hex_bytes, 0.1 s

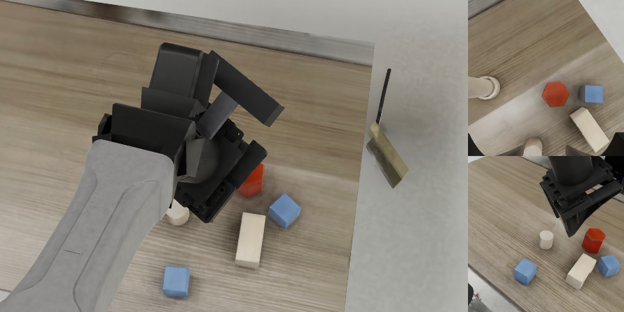R -42 751 283, 29 91 31, 73 0 -68, 52. Camera 827, 0 92 40, 100 0 0

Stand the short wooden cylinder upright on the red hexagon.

7C37DE7FB7F87F480B2DB
